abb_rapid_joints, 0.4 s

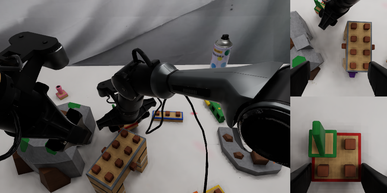R joints 45 132 -104 -9 48 21, 389 61 32, 28 15 -95, 48 -88 0, 63. L joints -40 70 -58 2 58 -11, 224 129 228, 37 -22 -90, -47 -88 3, 75. Camera 27 -15 471, 73 4 -68, 0 -100 -5
T_ROB_R: MoveAbsJ [45.2,132.1,-103.9,-9.2,47.6,21.4], vmax, fine, tool0;
T_ROB_R: g_MoveTo 62.6;
T_ROB_L: MoveAbsJ [-39.7,70.3,-57.9,1.6,58.4,-11.1], vmax, fine, tool0;
T_ROB_L: g_MoveTo 75.4;

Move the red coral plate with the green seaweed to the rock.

T_ROB_R: MoveAbsJ [45.3,131.5,-103.4,-9.9,45.7,22.1], vmax, fine, tool0;
T_ROB_R: g_MoveTo 51.0;
T_ROB_L: g_MoveTo 75.2;
